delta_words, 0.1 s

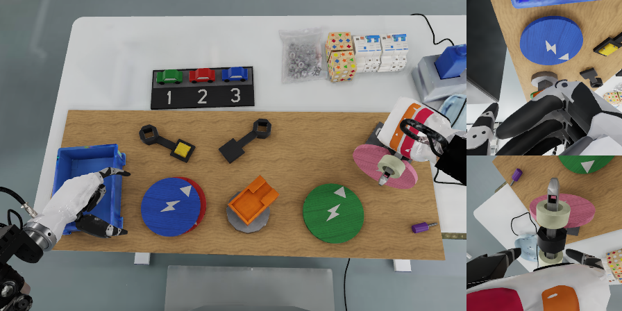R 283 629 249, 41 90 16, -78 26 57, 58, tips -26 106 191, -28 181 198, -32 130 140, -50 131 138, -69 135 136. L -233 697 169, 68 73 4, -1 -5 100, 101, tips 26 90 191, 28 202 196, 33 132 139, 50 134 137, 68 137 135. Camera 875, -4 94 35, 100 4 0

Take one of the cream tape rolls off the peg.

R left 8 down 5 near 8 tipaway 0 open 8t500500500i500500500
